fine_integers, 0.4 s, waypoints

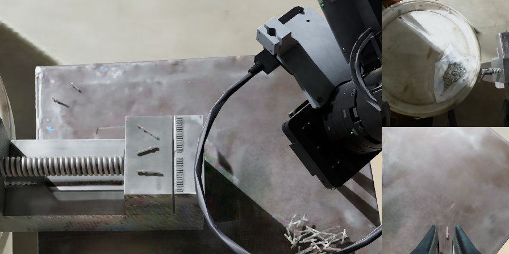R 348 -111 30, 30 27 -91, 67 -75 0, 15. L 273 348 310, 49 -2 -87, -2 -100 1, 98. Camera -2 -1 707, 47 -1 -88, 0 -100 1
34836,-11066,2962,-27424,-10473,-5816,1470,27333,34751,31003,30209,-312,7862,9820

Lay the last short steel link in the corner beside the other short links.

34757,-11461,1292,-27641,-10548,-5794,1628,27343,34747,31023,30201,-299,7875,9820
